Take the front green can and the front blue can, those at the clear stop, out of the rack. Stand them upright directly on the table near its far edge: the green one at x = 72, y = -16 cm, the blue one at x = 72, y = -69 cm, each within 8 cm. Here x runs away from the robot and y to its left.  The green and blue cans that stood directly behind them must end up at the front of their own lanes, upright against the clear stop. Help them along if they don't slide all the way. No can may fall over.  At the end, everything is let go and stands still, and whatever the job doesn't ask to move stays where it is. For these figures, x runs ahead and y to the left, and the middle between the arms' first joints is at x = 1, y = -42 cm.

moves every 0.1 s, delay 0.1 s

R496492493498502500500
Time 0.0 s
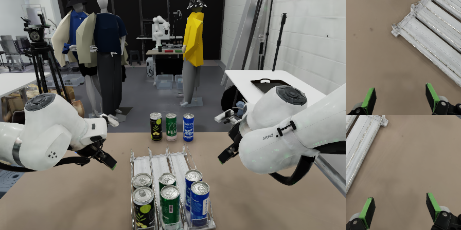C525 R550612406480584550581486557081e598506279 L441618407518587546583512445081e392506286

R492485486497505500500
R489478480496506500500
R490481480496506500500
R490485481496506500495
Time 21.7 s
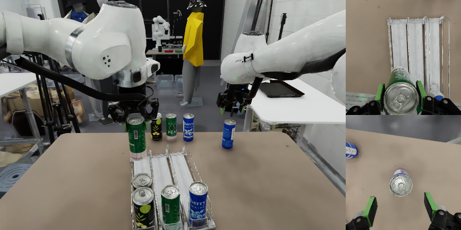C525 R565598463495596527598500517075e592519329 L471578397496597525599500516053e403507283

L487507526
L487507526
L487507526
L488507526
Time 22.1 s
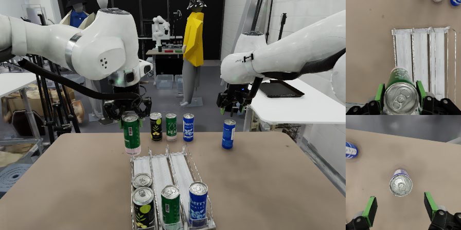C525 R565598463495596527598500517075e592519329 L466581406496597525599500516053e403507289

L488508526
L487508526
L487507527501500500490
L487507527
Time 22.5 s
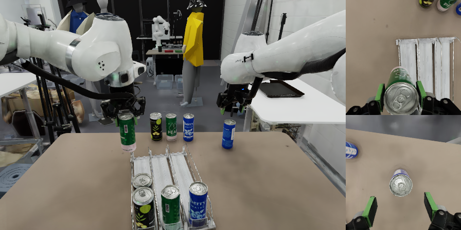C525 R565598463495596527598500517075e592519329 L459584418496597526599500516053e402507297

L488507526
L487508526
L487507527
L487507527
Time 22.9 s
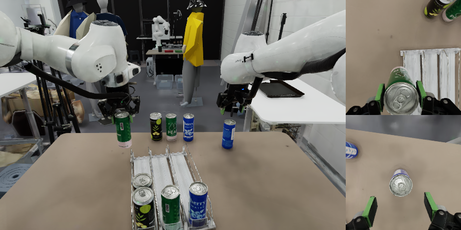C525 R565598463495596527598500517075e592519329 L453588428496596526599500516053e402508305

L488507526
L488507526
L487507527
L487507527
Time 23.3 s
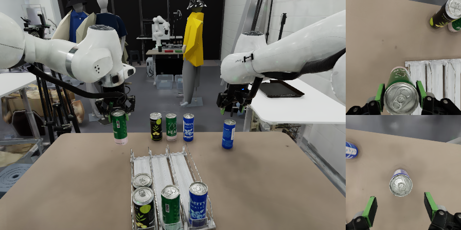C525 R565598463495596527598500517075e592519329 L448590437496596526599500516053e401510312

L487508527
L487507526
L487507527501500500490
L487507527
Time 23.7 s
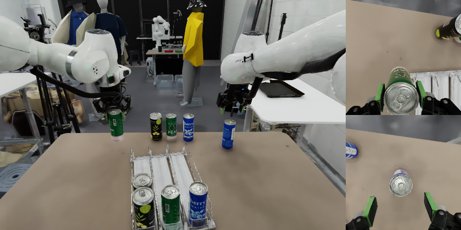C525 R565598463495596527598500517075e592519329 L441594449496596526599500517053e399513322

L488508526
L488508526
L488509526
L488512525
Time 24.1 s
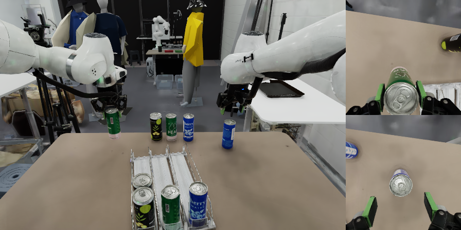C525 R565598463495596527598500517075e592519329 L436598460496596527599499517053e398518330

L490519521
L492523517
L497514509
L500512505
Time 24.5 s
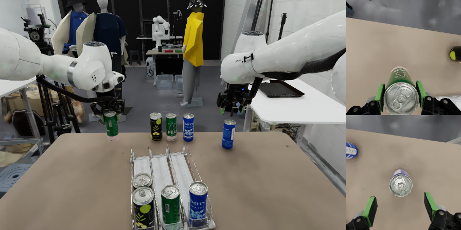C525 R565598463495596527598500517075e592519329 L432606466496596526599499517053e397522336

L501513502
L500519503
L500513504
L500507502
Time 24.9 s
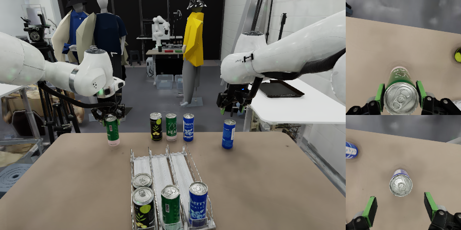C525 R565598463495596527598500517075e592519329 L432612467496596526599499516053e397523338

L501506500
L501510500
L501509502
L501508502
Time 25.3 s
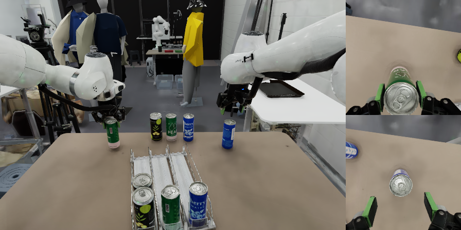C525 R565598463495596527598500517075e592519329 L432614467496596526599500516053e397523339

L501507501
L501508501
L501505502
L501502502
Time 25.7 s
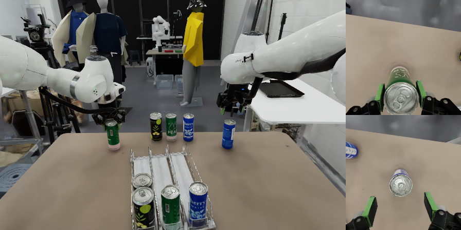C525 R565598463495596527598500517075e592519329 L432617467496596526599500516053e397524339

hold
hold
hold
L501500501501500500523
L501500501501500500523
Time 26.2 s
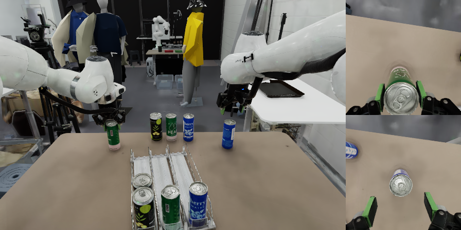C525 R565598463495596527598500517075e592519329 L432617467496596527599499516053e397524340

L500500500500500500523
L500500498500500501514
L500486497500500500505
L501471495
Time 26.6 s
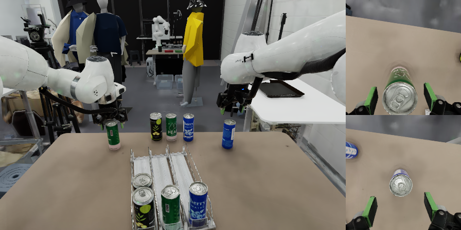C525 R565598463495596527598500517075e592519329 L432615467496596528599500516076e398523338

L500454492
L501449491
L501471494
L501494498
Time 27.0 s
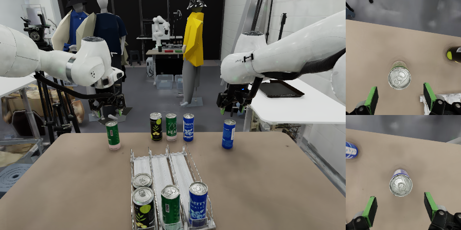C525 R565598463495596527598500517075e592519329 L432596464495596528599500517076e398520333

L501509501
L501503502
L500498500
hold
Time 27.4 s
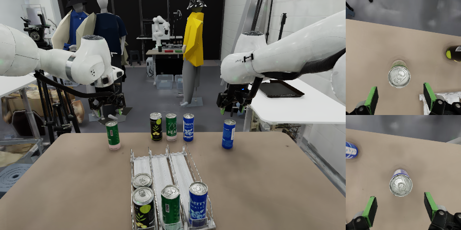C525 R565598463495596527598500517075e592519329 L432598464496596528599499517076e398519333

hold
hold
hold
hold
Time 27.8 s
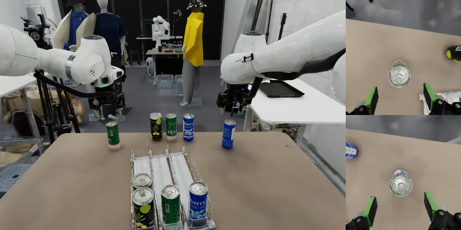C525 R565598463495596527598500517075e592519329 L432598464496596527599500516076e398519333

hold
hold
hold
hold
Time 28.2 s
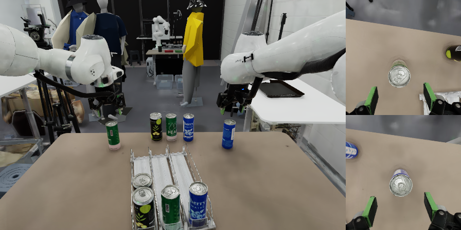C525 R565598463495596527598500517075e592519329 L432598464496596527599499516076e398519333

hold
hold
hold
hold
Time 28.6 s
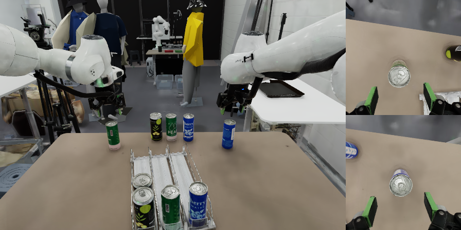C525 R565598463495596527598500517075e592519329 L432598464496596527599499516076e398519333

hold
hold
hold
hold
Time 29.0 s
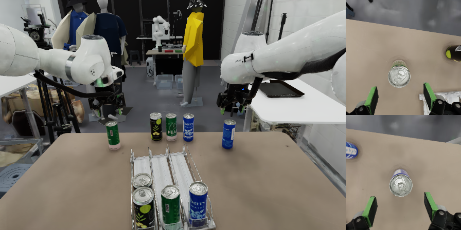C525 R565598463495596527598500517075e592519329 L432598464496596527599499516076e398519333

done
